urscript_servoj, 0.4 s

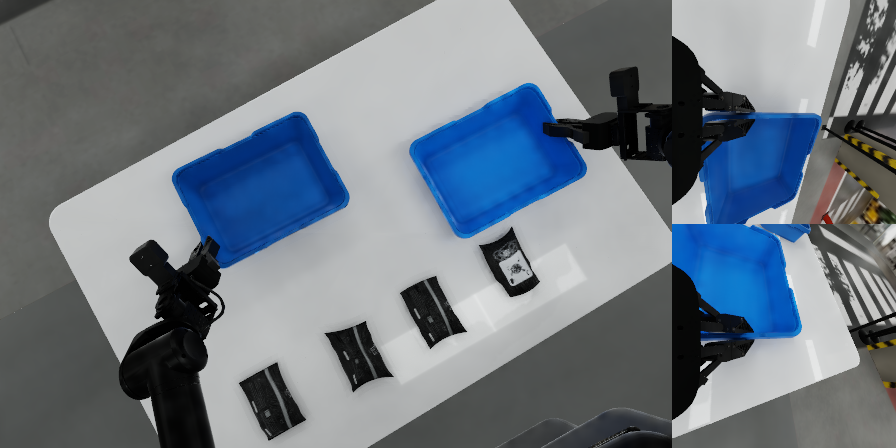R joints -22 -61 36 -60 -74 36 21, 476 -490 50, 55 29 -78, -2 -93 -36, 11. L joints -42 40 -46 -58 77 39 3, 606 284 67, 55 -30 -78, -1 -94 35, 11. Camera 365 109 1167, 13 -7 -99, -48 -87 0
servoj([-0.3883, -1.0663, 0.6322, -1.0484, -1.2970, 0.6217, 0.3734]) # right
rq_move(226) # right
servoj([-0.7318, 0.6994, -0.8037, -1.0204, 1.3455, 0.6866, 0.0583]) # left
rq_move(226) # left

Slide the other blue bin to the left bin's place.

servoj([-0.5728, -0.9624, 0.6809, -0.8650, -1.1766, 0.6596, 0.4588]) # right
rq_move(255) # right
servoj([-0.6279, 0.8065, -0.7353, -1.1369, 1.3555, 0.6890, 0.0246]) # left
rq_move(255) # left
